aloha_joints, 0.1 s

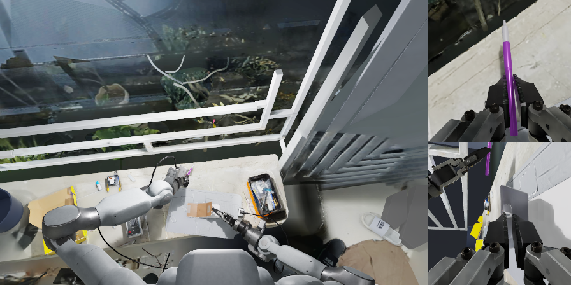R joints -57 40 -34 96 113 4 -25, 360 -1 59, 56 81 -20, -1 -24 -97, 9. L joints -7 -39 75 -103 -93 20 -29, 527 130 66, 51 -26 -82, -46 -89 -1, 7. Camera 52 10 1366, 45 -1 -89, -1 -100 1
[-0.127, -0.682, 1.303, -1.790, -1.622, 0.350, -0.499, 0.07, -0.997, 0.697, -0.598, 1.680, 1.967, 0.074, -0.432, 0.09]

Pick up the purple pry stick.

[-0.143, -0.685, 1.322, -1.790, -1.632, 0.340, -0.497, 0.00, -0.999, 0.693, -0.596, 1.660, 1.971, 0.066, -0.449, 0.00]
